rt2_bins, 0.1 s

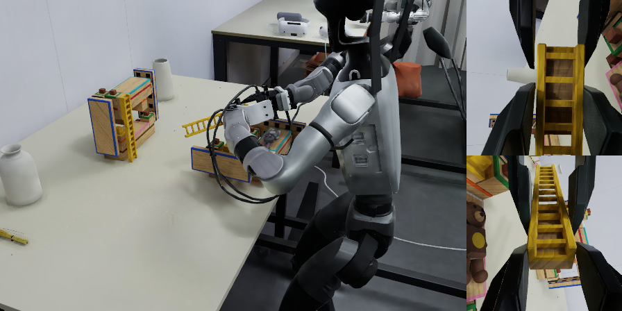R 286 -53 146, 73 67 -14, 33 -16 93, 31. L 298 -28 146, 34 -90 -26, -33 15 -93, 31. Camera -87 1000 638, 31 -81 -49, -93 -36 0

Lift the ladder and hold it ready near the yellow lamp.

0 128 128 130 129 127 128 118 128 128 128 128 128 127 255
